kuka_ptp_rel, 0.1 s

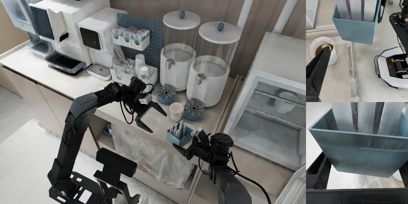R joints 16 99 -47 -27 53 -18, 322 -99 169, 30 92 -24, 95 -32 -3, 79. L joints -24 123 -112 43 -67 51, 335 18 209, -16 -93 -34, -99 17 0, 100. Camera -127 -186 880, 61 29 -73, 43 -90 -1

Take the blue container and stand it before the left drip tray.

R: PTP_REL {A1 0.55, A2 0.56, A3 -0.89, A4 0.70, A5 0.69, A6 -0.31}
R: GRIP(72.1)
L: PTP_REL {A1 0.18, A2 1.59, A3 -4.59, A4 5.21, A5 -0.43, A6 2.35}
L: GRIP(101.2)
